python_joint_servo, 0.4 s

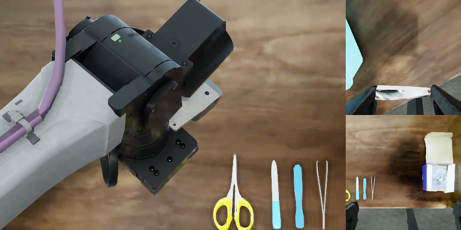R joints 15 75 92 -80 8 13, 275 -260 309, 46 -2 -89, -1 -100 2, 90. L joints -40 115 94 -72 -4 2, 293 83 106, 1 9 -100, -67 -74 -7, 51. Camera 148 -2 700, 30 8 -95, 2 -100 -8
right.servo_j([0.259, 1.310, 1.604, -1.397, 0.137, 0.229])
right.gripper.move(0.090)
left.servo_j([-0.697, 2.006, 1.641, -1.252, -0.076, 0.037])
left.gripper.move(0.051)

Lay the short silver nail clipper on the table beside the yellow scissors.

left.servo_j([-0.762, 1.973, 1.498, -1.109, -0.032, 0.383])
left.gripper.move(0.045)
